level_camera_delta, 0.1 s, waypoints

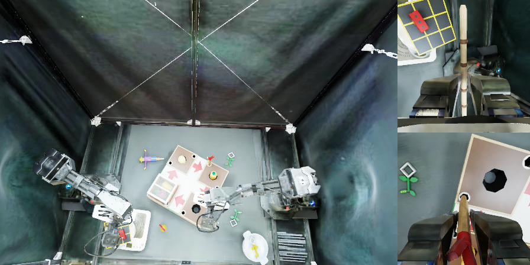R 81 1078 164, 0 100 1, -97 0 23, 14. L -334 980 108, -51 86 3, -86 -51 5, 6. Camera 1244, 2 90 43, 100 -3 0

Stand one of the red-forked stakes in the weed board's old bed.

R500512502500501500486 L501500499500501499494
